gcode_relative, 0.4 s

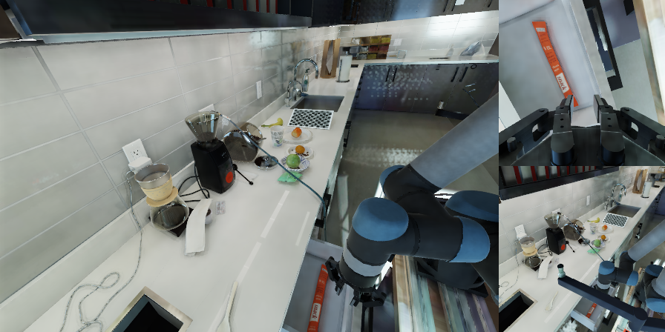R 228 211 22, 2 0 -100, -95 32 -2, 28. Camera 288 525 591, 44 -72 -54, -88 -47 -8

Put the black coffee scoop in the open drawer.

G91 G1 X128.5 Y-23.9 Z24.3 A0.7 B-1.6 C-23.1 S27.7
